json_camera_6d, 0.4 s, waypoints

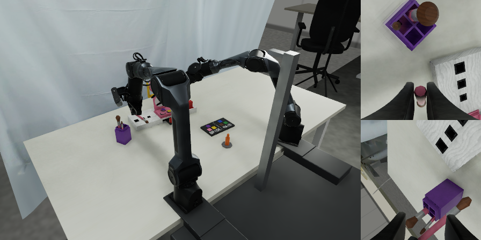R -109 -90 1179, -82 53 24, 56 83 6, 33. L -200 -39 1099, -18 66 73, -33 -74 59, 10. Camera 722, 0 -84 -54
{"right": {"position": [-0.109, -0.090, 1.179], "rotation": [0.163, -0.183, 0.969, 0.556, 0.829, 0.063], "gripper": 0.033}, "left": {"position": [-0.200, -0.039, 1.099], "rotation": [-0.928, 0.135, -0.348, -0.329, -0.738, 0.590], "gripper": 0.010}}

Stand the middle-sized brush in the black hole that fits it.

{"right": {"position": [-0.109, -0.090, 1.179], "rotation": [0.163, -0.183, 0.969, 0.556, 0.829, 0.063], "gripper": 0.032}, "left": {"position": [-0.178, -0.035, 1.131], "rotation": [-0.528, 0.774, -0.349, -0.839, -0.413, 0.353], "gripper": 0.000}}
